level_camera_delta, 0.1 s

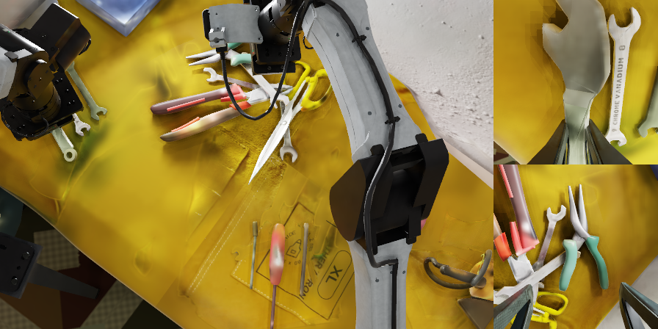R 122 740 410, -17 96 21, -16 -23 96, 78. L -189 824 291, -1 100 5, 85 -1 52, 17. Camera 845, 14 95 27, 99 -14 0

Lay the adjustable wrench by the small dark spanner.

R501499501500501500499 L492504502501498504483
